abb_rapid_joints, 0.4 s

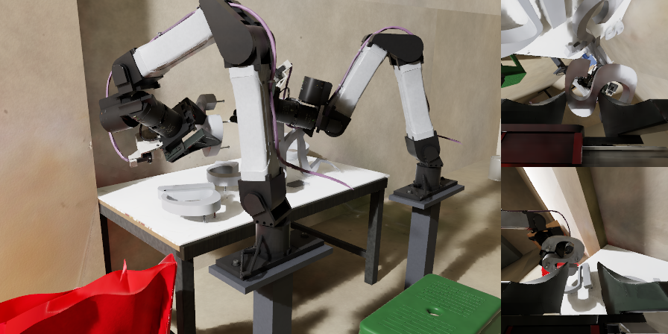R joints 49 106 45 76 -3 25, 311 110 211, 59 77 25, 79 -47 -39, 59. L joints 21 97 71 -81 57 -26, 264 231 186, 16 -84 -53, 77 -23 60, 63. Camera -538 835 378, 71 -65 -26, -67 -74 0
T_ROB_R: MoveAbsJ [49.4,106.2,44.5,76.3,-3.4,25.0], vmax, fine, tool0;
T_ROB_R: g_MoveTo 58.7;
T_ROB_L: MoveAbsJ [21.4,97.2,71.2,-80.7,56.9,-26.1], vmax, fine, tool0;
T_ROB_L: g_MoveTo 63.3;

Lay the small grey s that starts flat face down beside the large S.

T_ROB_R: g_MoveTo 57.6;
T_ROB_L: MoveAbsJ [19.0,97.2,71.6,-80.6,55.6,-26.6], vmax, fine, tool0;
T_ROB_L: g_MoveTo 46.0;
